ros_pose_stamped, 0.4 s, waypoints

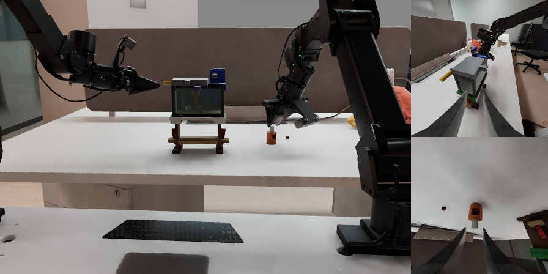R 557 -200 63, 38 32 -86, -65 76 0, 30. L 420 114 181, 38 -91 -18, -92 -38 -2, 29. Camera -474 -85 264, 97 8 -23, 8 -100 0
right_pose: {position: {x: 0.5566, y: -0.1997, z: 0.0630}, orientation: {x: -0.332, y: 0.907, z: 0.089, w: 0.245}}
right_gripper: {position: 0.0298}
left_pose: {position: {x: 0.4195, y: 0.1138, z: 0.1815}, orientation: {x: 0.634, y: -0.433, z: 0.538, w: 0.348}}
left_gripper: {position: 0.0290}

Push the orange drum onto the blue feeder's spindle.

right_pose: {position: {x: 0.5600, y: -0.1963, z: 0.0489}, orientation: {x: -0.333, y: 0.908, z: 0.089, w: 0.240}}
right_gripper: {position: 0.0310}
left_pose: {position: {x: 0.4196, y: 0.1138, z: 0.1815}, orientation: {x: 0.634, y: -0.433, z: 0.538, w: 0.348}}
left_gripper: {position: 0.0298}
